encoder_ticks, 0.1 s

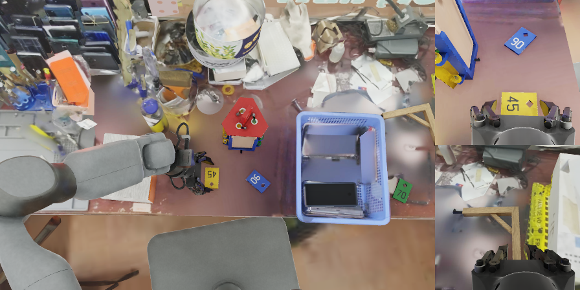R joints 17 -9 -92 73 80 -9 -25, 366 -694 83, 56 2 -83, 4 -100 0, 33. L joints -24 -68 106 -84 -55 7 24, 388 -10 11, -11 -48 -87, -98 21 1, 76. Camera 177 11 1228, 24 -4 -97, -18 -98 0
2243,1941,1007,2881,2962,1945,1764,33,1773,1272,3252,1093,1425,2132,2322,76

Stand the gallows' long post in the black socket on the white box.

2227,1968,957,2855,3000,2003,1768,32,1773,1272,3252,1093,1425,2132,2322,76
